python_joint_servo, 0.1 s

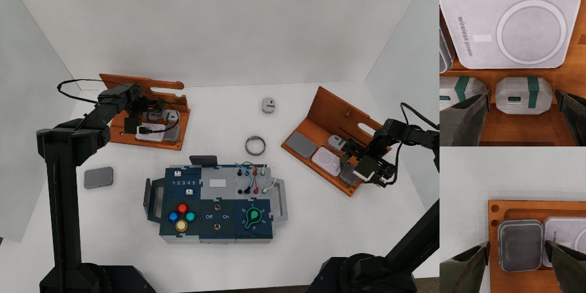R joints -20 22 28 6 46 -163, 310 -413 45, -12 12 -99, 68 73 0, 61. L joints -2 50 -16 -6 40 -172, 574 247 34, 27 -5 -96, 17 99 0, 67. Camera -3 -1 871, 46 0 -89, -3 -100 -2
right.servo_j([-0.342, 0.392, 0.491, 0.110, 0.804, -2.843])
right.gripper.move(0.061)
left.servo_j([-0.031, 0.867, -0.285, -0.105, 0.694, -2.997])
left.gripper.move(0.067)

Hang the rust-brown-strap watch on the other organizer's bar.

right.servo_j([-0.340, 0.310, 0.494, 0.101, 0.859, -2.787])
right.gripper.move(0.060)
left.servo_j([-0.027, 0.836, -0.286, -0.102, 0.708, -2.997])
left.gripper.move(0.068)
